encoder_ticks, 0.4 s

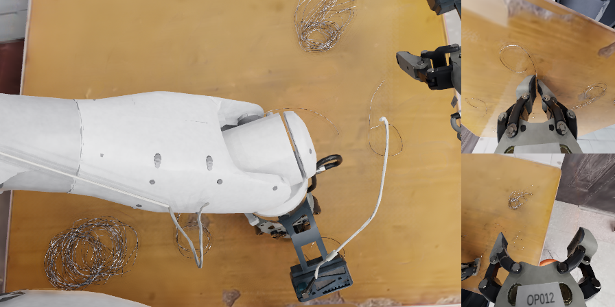R joints -94 -78 116 -118 -61 -30 72, 454 -346 173, 77 20 -60, 26 -97 1, 126. L joints 12 -113 38 -61 68 -51 -6, 276 -131 12, -9 -3 -100, -29 96 0, 1. Camera 76 -198 851, 35 16 -92, -3 -98 -19
982,1164,3371,711,1356,1702,2866,126,2184,768,2478,1356,2822,1467,1979,1

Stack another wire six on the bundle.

982,1164,3371,711,1356,1702,2866,126,2132,792,2443,1292,2779,1450,1942,0
